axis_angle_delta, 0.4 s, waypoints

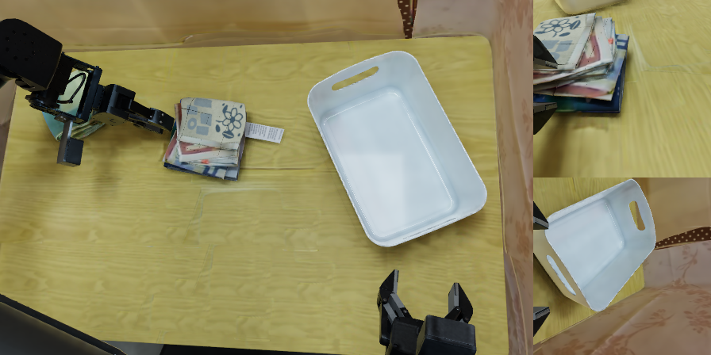R 249 -229 198, 81 13 -58, 15 -99 -1, 72. L 368 291 58, 12 -67 -73, -13 72 -68, 33. Camera 202 -126 871, 16 22 -96, 37 -92 -15

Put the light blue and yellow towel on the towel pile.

right position: 0.0 0.0 0.0; gripper: 7.2
left position: -0.2 1.8 5.6; rotation: -0.94 -0.35 0.00 0.3; gripper: 3.5
